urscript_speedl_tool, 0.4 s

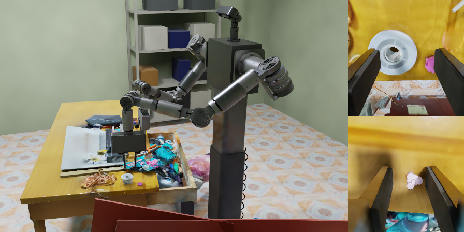R -186 842 1946, -9 100 -2, -26 0 97, 24. L -200 770 1462, 1 100 0, 99 -1 15, 40. Camera 855, 0 34 94, 100 0 0

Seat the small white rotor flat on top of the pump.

speedl(in_tool([0.001, 0.008, 0.002, 0.00, 0.00, -0.01]), a=5) # right
rq_move(195) # right
speedl(in_tool([0.000, 0.000, 0.000, 0.00, 0.00, 0.00]), a=5) # left
rq_move(127) # left
